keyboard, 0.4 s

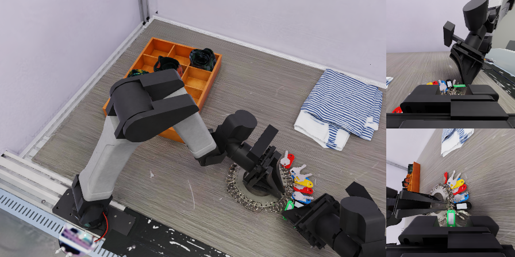R 234 687 227, -23 64 73, 64 67 -38, 18. L 225 696 294, 79 19 -58, -59 -4 -81, 17. Camera 719, 1 82 57, 100 -1 0

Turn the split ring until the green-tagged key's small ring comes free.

R> x18 L> d3 f1 s3
